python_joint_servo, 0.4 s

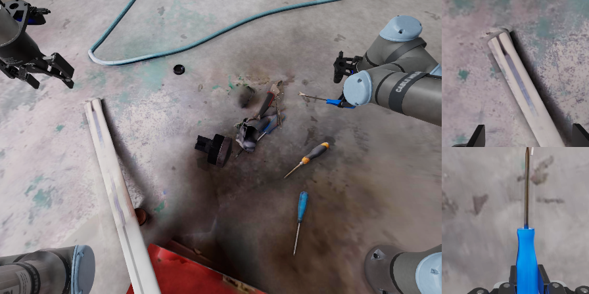R joints -71 -108 -110 -52 90 -56, 555 -448 56, 0 0 -100, 96 -27 0, 24. L joints -82 -86 -103 -81 90 8, 470 431 260, 1 0 -100, 0 -100 0, 88. Camera 76 0 768, 39 -1 -92, -1 -100 1
right.servo_j([-1.235, -1.890, -1.912, -0.916, 1.570, -0.973])
right.gripper.move(0.024)
left.servo_j([-1.434, -1.494, -1.798, -1.420, 1.571, 0.135])
left.gripper.move(0.088)

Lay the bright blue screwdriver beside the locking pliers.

right.servo_j([-1.235, -1.884, -1.911, -0.919, 1.570, -0.972])
right.gripper.move(0.000)
left.gripper.move(0.087)
